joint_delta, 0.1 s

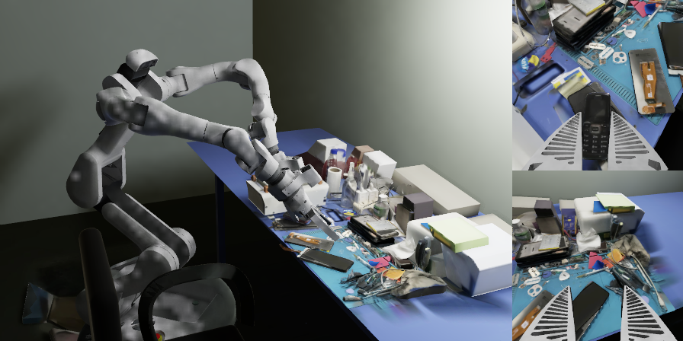R joints 55 -47 -121 -67 98 -31 13, 786 -254 134, 62 31 -72, 45 -89 0, 86. L joints -55 22 121 -94 -155 15 52, 611 15 38, 43 -5 -90, -12 -99 -1, 46. Camera 1066 -1665 841, -32 88 -34, 94 34 0

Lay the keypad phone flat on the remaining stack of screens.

R500500500500500500500501 L500493503499501486496494
